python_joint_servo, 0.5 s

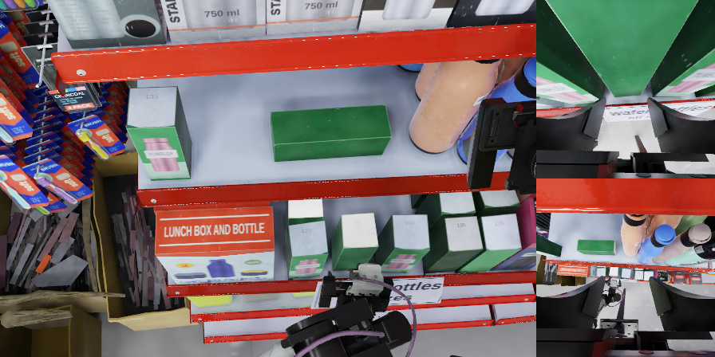R joints -16 58 74 -52 -14 -9, 274 -273 296, 83 1 -56, 0 -100 -1, 87. L joints -74 181 89 50 -60 -37, 254 -163 -278, 93 -12 -34, -13 -99 -2, 81. Camera 18 32 884, 38 -4 -93, -11 -99 0
right.servo_j([-0.275, 1.014, 1.298, -0.901, -0.238, -0.156])
right.gripper.move(0.087)
left.servo_j([-1.287, 3.156, 1.551, 0.869, -1.045, -0.641])
left.gripper.move(0.081)

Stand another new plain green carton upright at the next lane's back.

left.servo_j([-1.293, 3.170, 1.574, 0.897, -1.054, -0.611])
left.gripper.move(0.083)
